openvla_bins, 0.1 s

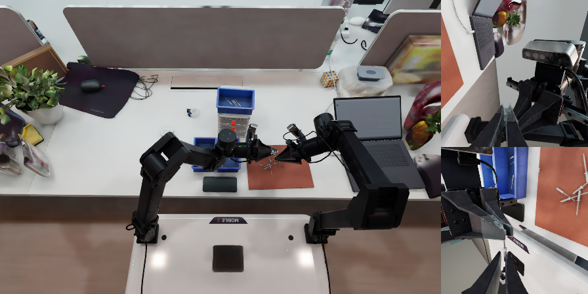R 208 41 850, -77 32 56, 64 39 66, 8. L 195 14 873, 100 1 2, 2 -51 -86, 1. Camera 937, 0 -49 -87

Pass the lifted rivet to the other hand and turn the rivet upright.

132 128 128 139 123 127 64 128 128 128 128 128 128 0
